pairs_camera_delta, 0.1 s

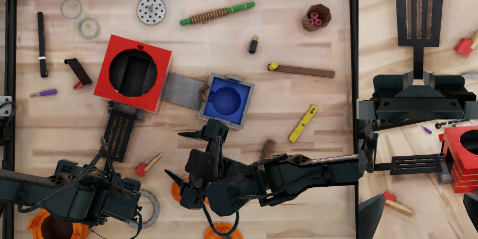R -5 75 753, -81 -25 52, 34 -94 7, 80. L -181 141 832, -1 4 100, 96 26 0, 16. Camera 865, -1 -4 -100

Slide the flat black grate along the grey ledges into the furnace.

L: position x=+5 y=-3 z=+2 rotation rx=+0.5 ry=-0.1 rz=-0.1 grip=-16
